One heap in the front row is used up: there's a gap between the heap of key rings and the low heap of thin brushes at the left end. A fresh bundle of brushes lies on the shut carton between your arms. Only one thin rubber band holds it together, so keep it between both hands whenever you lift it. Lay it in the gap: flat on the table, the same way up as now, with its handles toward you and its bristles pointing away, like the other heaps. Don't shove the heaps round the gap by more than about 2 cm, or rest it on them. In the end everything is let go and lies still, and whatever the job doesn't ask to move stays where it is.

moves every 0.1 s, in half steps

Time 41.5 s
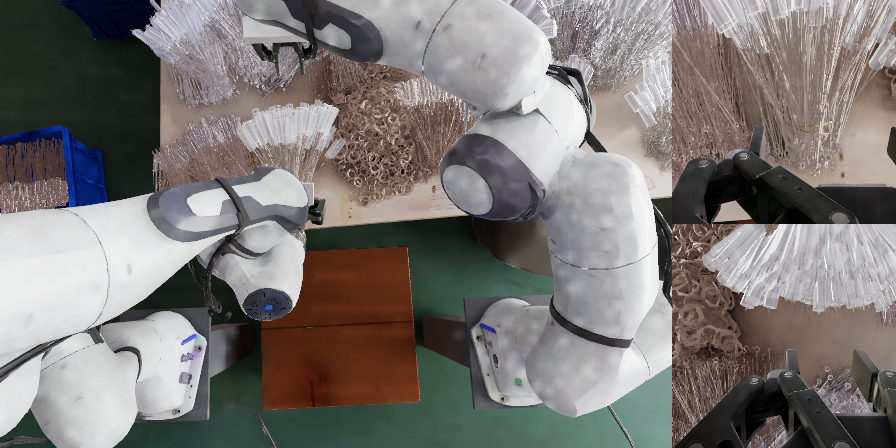C579 R477698368502596474400500495044e555620297 L476713309499574567600501501088e415571237

done
